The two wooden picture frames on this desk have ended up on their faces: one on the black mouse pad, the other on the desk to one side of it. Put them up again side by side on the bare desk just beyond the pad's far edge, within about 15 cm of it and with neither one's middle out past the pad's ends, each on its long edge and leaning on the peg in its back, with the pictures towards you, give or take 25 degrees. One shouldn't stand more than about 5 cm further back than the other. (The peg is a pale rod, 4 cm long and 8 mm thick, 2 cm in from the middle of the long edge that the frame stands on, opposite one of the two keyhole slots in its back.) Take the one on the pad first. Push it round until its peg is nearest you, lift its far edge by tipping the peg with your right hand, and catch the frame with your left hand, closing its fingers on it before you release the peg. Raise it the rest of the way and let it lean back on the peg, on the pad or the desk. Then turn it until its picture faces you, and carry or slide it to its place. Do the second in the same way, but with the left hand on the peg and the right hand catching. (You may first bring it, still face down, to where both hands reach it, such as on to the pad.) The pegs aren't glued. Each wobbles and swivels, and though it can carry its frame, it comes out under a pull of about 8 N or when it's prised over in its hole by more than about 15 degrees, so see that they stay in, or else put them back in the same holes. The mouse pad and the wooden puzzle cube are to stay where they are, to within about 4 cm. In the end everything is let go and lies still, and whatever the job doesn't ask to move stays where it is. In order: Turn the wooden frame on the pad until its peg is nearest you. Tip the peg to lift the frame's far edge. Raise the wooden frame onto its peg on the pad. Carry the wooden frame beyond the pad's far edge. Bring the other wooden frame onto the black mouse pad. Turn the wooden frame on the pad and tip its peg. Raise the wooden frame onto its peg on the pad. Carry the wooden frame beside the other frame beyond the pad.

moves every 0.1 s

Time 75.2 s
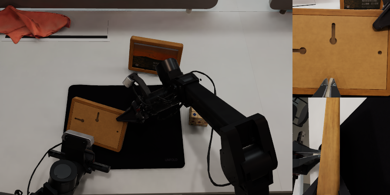C560 R490693340412544481523572565021 L469700331529532590595498470009

L501500500500501500532
L500502499499500500523
L499506498498500502505
L499506498
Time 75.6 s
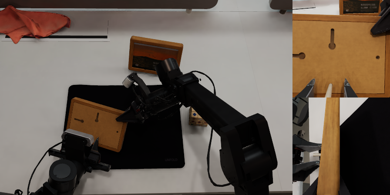C560 R490693340412544481522572566021 L469699332529531590595498470036

L499505498
L499503499
L498500496
L497496492
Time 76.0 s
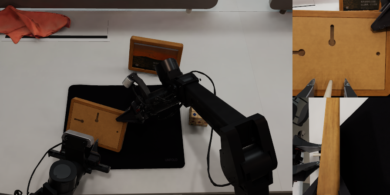C560 R490693340413544481522572566021 L469700330529532590595498469036

R500499499502501499490 L490485486501499497500
R500497497504501498490 L483477483502497495500
R500497498504501498490 L486482487501497496500
R499495496507500497490 L483483495501496495500
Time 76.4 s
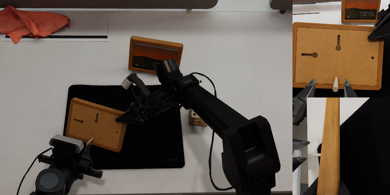C560 R490692339413547483524569569021 L464692325529528591596494471036

R498493494510500496490 L476480499502496493500
R498491492512501495490 L473476501503495491500
R498492492512501495490 L473479503503496491500
R498493491513501495490 L471482505502497491500
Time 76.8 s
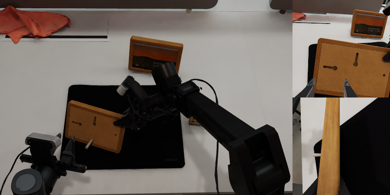C560 R489690335416553491527556579021 L453683326525520595596485478036

R498493491513501495490 L469482506502497491500
R498493491513501495490 L469486506503497490526
R498494491512501496490 L467491506503497490526
R498495491512501496490 L467491507503498490516
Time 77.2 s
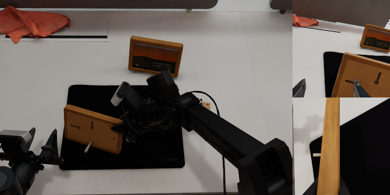C560 R487689331419559500529540587021 L440679328521515597595474484060

R498495491513501495490 L467492508505498490500
R497495490514501495490 L467497508505498490500
R498496491513501495490 L472498506505498491500
R498497490514501495490 L481496504505499493500
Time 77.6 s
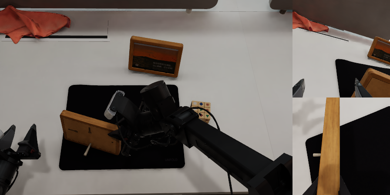C560 R486688327423563511531521593021 L427679331517509598592464487062

R497497487517502494490 L486497504504500495500
R496497486519502493490 L493497502503501497500
R496497486519502493490 L498497501
R497497487519501494490 L501497500
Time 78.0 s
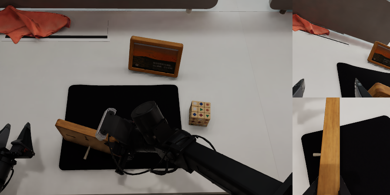C560 R484688321429564528532495595021 L424679331517506598591461486062

R497497488518501494490 L501498500
R499497493512501496490 L501498500
R499498495510501497490 L501498500
R499499495510501498490 L501498500
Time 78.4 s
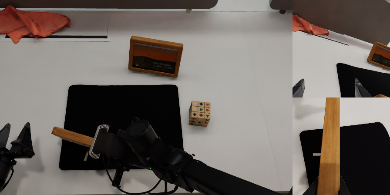C560 R483689317432563538531477592021 L424679331517505598591461486062

R500499495510501498490
R500499497508501498490
R500500498506501498490
R500501498506501498490
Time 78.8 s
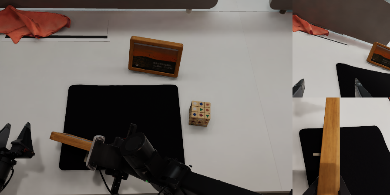C560 R482690315434561545529466589021 L424679331518505598591461486062

R501501500505501499490
R501501502
R502502503
R502501502
